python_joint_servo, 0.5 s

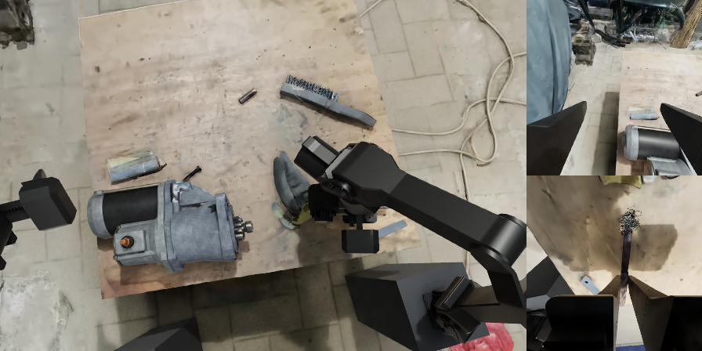R joints 32 99 64 -66 11 -41, 226 -207 39, -8 -27 -96, 96 -28 0, 7. L joints 0 70 73 -43 -1 1, 355 312 268, 76 1 -65, 0 -100 -2, 86. Camera 165 11 774, 22 -7 -97, -26 -97 1
right.servo_j([0.561, 1.734, 1.109, -1.154, 0.188, -0.709])
right.gripper.move(0.007)
left.servo_j([0.004, 1.220, 1.266, -0.749, -0.009, 0.017])
left.gripper.move(0.086)

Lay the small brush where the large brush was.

right.servo_j([0.404, 1.992, 1.426, -1.183, 0.218, -0.868])
right.gripper.move(0.000)
